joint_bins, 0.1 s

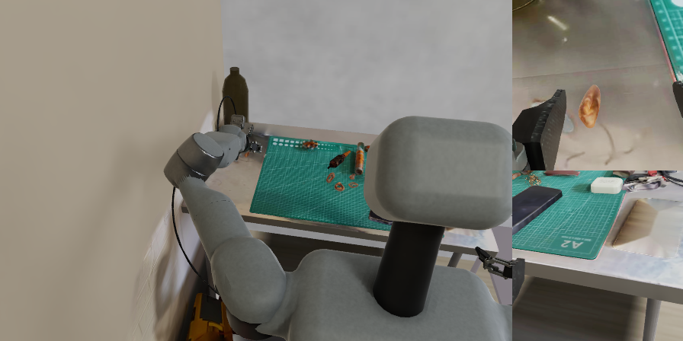R joints -101 63 73 132 42 -31 -27, 415 -332 124, 92 27 -30, 27 -96 -4, 100. L joints -35 -56 104 -45 -123 15 4, 844 390 44, 76 -6 -65, -7 -100 1, 59. Camera -388 139 908, 78 14 -61, 19 -98 0

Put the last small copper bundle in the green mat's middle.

128 128 128 128 128 128 128 255 128 128 128 127 128 128 127 152
